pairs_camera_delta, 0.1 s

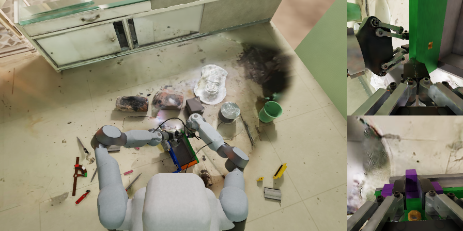R 118 163 1490, -8 44 90, 43 83 -36, 16. L 72 138 1419, 67 -2 75, -62 55 57, 0. Camera 1509, 2 -41 -91

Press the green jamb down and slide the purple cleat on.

R: position x=+2 y=+3 z=-3 rotation rx=+0.2 ry=-0.1 rz=+0.2 grip=-1 | L: position x=-2 y=+3 z=+2 rotation rx=-0.3 ry=-0.3 rz=+0.1
